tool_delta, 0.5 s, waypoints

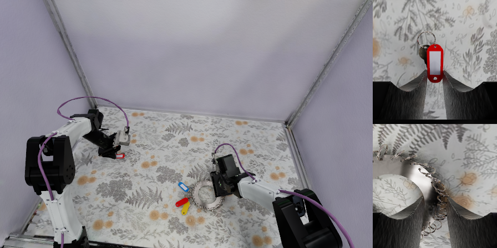R 174 830 365, -12 89 45, 97 1 24, 33. L -301 784 507, 50 86 7, 11 2 -99, 22. Camera 847, 3 74 67, 100 -3 0

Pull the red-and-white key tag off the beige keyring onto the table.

R499500502500499501467 L476485507498506496478
